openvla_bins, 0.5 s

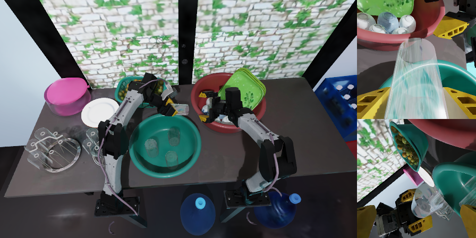R 116 -64 967, -76 -14 63, 3 97 25, 94. L -21 -51 975, 82 35 46, 21 56 -80, 55. Camera 995, -3 -57 -82

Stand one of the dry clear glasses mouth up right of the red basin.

128 128 128 128 128 128 255 140 122 133 124 142 122 39
